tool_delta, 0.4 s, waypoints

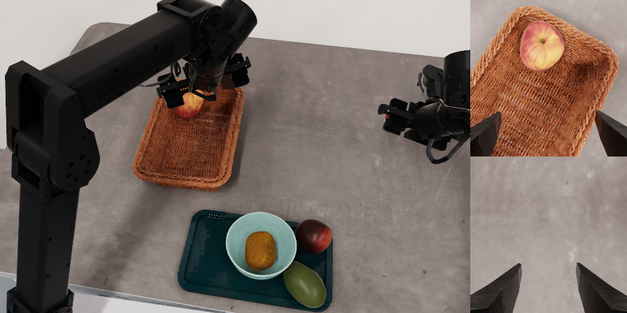R 313 579 528, -21 82 54, 94 32 -13, 46. L -61 537 589, -13 87 48, 93 -6 37, 78. Camera 702, 0 78 63, 100 0 0

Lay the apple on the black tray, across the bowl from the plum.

R499500500500499501501 L539501571507499508501
